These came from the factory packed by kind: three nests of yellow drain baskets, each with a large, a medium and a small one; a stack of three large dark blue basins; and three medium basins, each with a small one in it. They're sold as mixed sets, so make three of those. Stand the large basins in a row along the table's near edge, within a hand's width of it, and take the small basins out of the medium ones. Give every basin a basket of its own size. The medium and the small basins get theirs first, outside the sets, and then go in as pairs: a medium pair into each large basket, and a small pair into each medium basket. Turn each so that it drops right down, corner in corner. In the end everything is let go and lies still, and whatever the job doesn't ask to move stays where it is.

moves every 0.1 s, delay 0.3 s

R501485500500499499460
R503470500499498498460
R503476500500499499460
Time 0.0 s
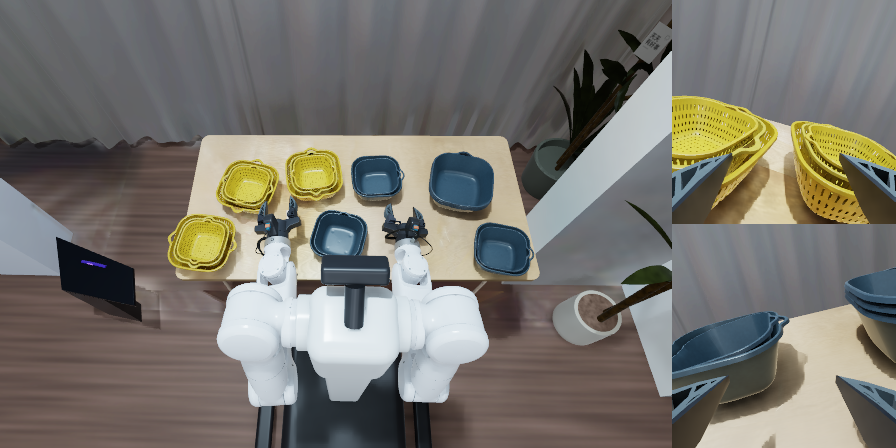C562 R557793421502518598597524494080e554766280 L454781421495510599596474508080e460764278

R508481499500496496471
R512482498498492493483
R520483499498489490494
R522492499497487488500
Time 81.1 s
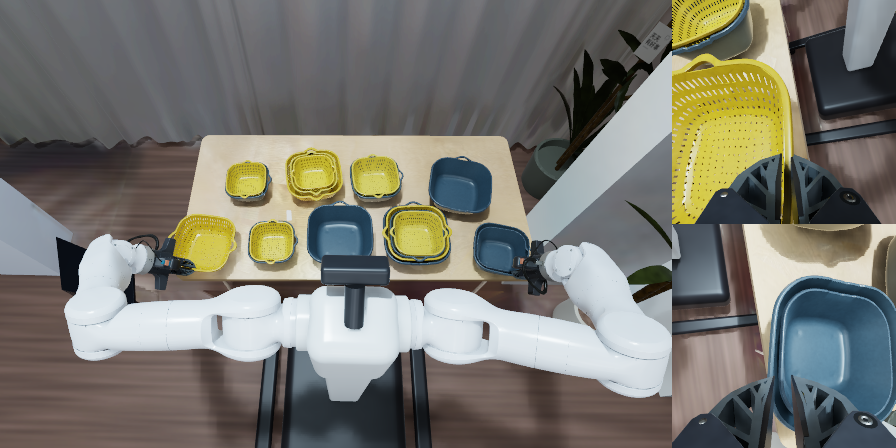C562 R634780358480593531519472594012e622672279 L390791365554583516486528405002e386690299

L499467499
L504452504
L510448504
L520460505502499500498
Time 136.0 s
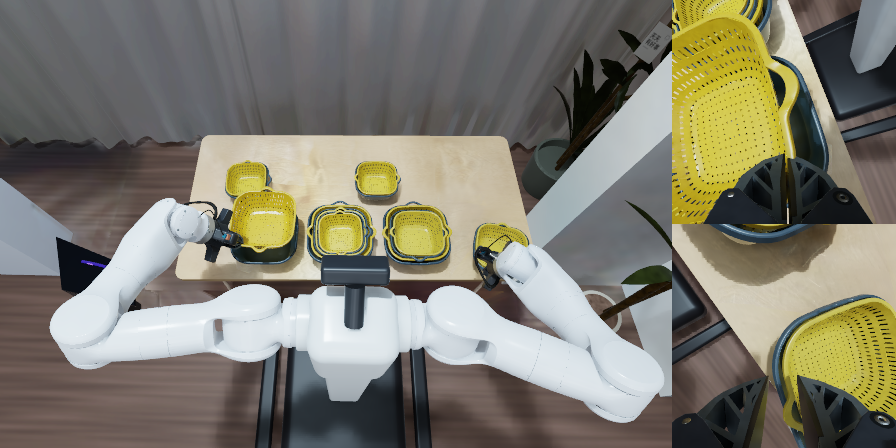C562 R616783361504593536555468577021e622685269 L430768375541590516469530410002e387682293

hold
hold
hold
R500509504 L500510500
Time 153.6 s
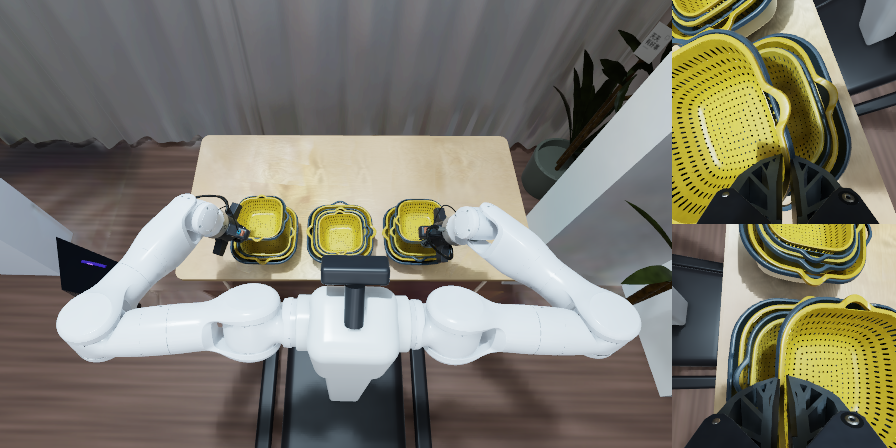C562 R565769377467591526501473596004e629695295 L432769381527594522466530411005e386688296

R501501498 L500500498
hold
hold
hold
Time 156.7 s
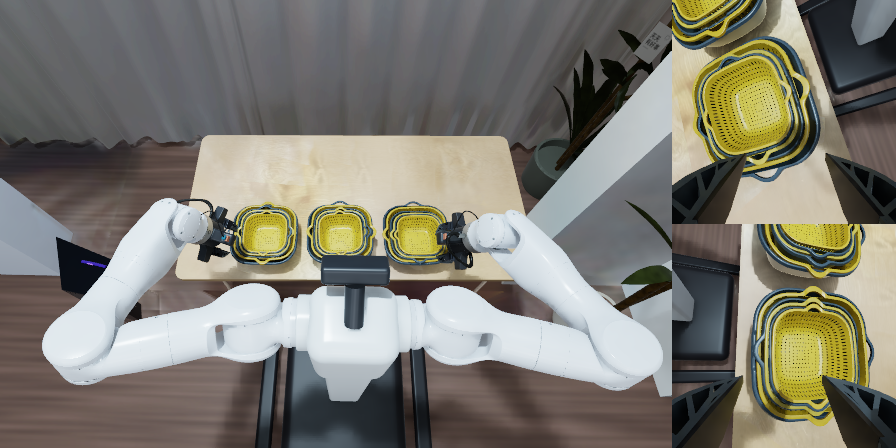C562 R574760369466590528502471596059e626685280 L425760374526594523467531411059e390678285

hold
hold
hold
hold
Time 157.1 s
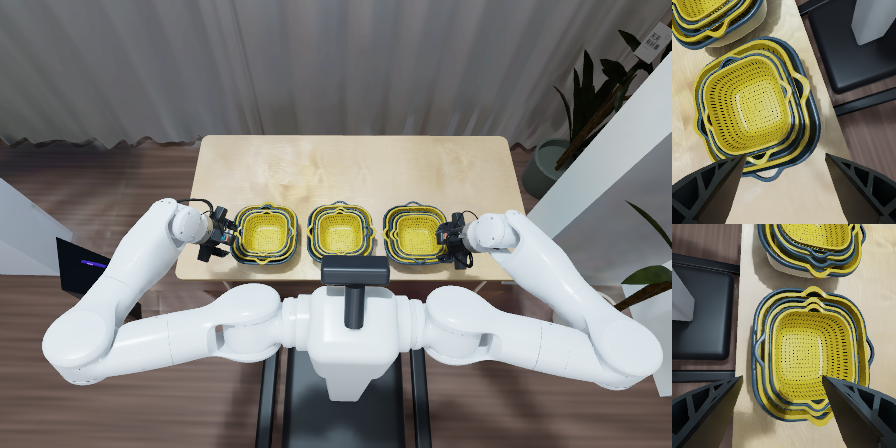C562 R574760369466590528502471596059e626685280 L425760374526594523467531411059e390678285

hold
hold
hold
hold
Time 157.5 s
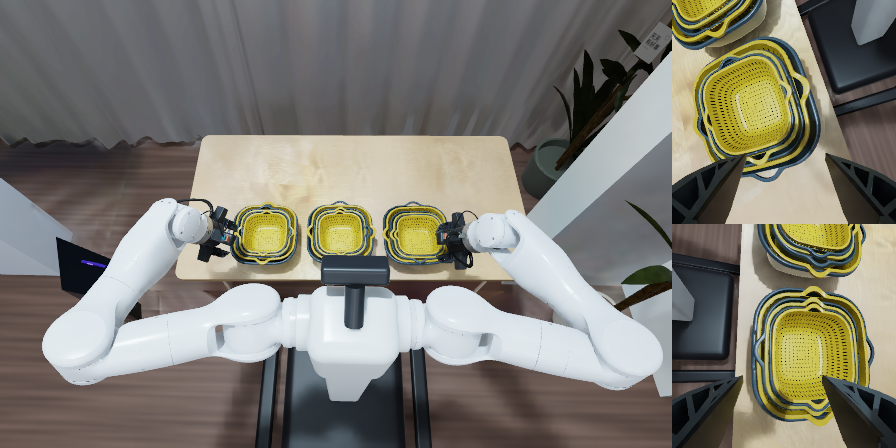C562 R574760369466590528502471596059e626685280 L425760374526594523467531411059e390678285

done
